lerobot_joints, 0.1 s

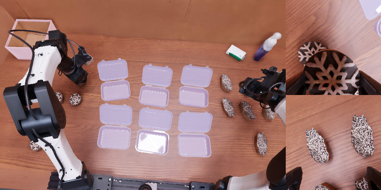R joints -24 100 64 -17 -15 1, 420 -393 124, 64 -1 -77, -27 -94 -22, 72. L joints 16 121 99 -60 7 52, 427 349 99, 16 -8 -98, -59 -81 -3, 55. Camera 44 42 803, 41 2 -91, 8 -100 1
{"right_j1.pos": -24.1, "right_j2.pos": 99.6, "right_j3.pos": 63.7, "right_j4.pos": -16.9, "right_j5.pos": -15.0, "right_j6.pos": 1.1, "right_grip.pos": 79, "left_j1.pos": 15.6, "left_j2.pos": 121.1, "left_j3.pos": 99.1, "left_j4.pos": -60.4, "left_j5.pos": 7.1, "left_j6.pos": 51.7, "left_grip.pos": 60}

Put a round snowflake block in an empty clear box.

{"right_j1.pos": -23.4, "right_j2.pos": 111.3, "right_j3.pos": 79.6, "right_j4.pos": -25.3, "right_j5.pos": -8.7, "right_j6.pos": -3.6, "right_grip.pos": 79, "left_j1.pos": 11.3, "left_j2.pos": 115.3, "left_j3.pos": 93.6, "left_j4.pos": -59.1, "left_j5.pos": 9.2, "left_j6.pos": 60.8, "left_grip.pos": 15}
